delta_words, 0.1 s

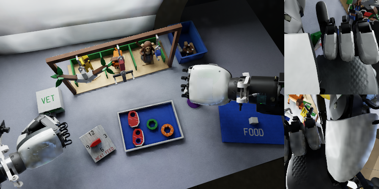R 174 525 227, 5 98 21, 97 0 -24, 40, tips 22 107 81, 26 44 88, 23 74 8, 41 72 -2, 58 70 -13. L -276 562 137, -17 87 47, 95 2 31, 28, tips 34 -100 70, 36 -50 77, 15 -76 6, 30 -74 -6, 46 -72 -18. Camera 636, 0 93 37, 100 0 0

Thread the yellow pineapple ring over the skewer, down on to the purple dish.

R left 1 down 1 near 1 tipaway 0 close 18t500500500i500500500 L right 0 tipaway 0 open 5t500501500i500499500r500500500
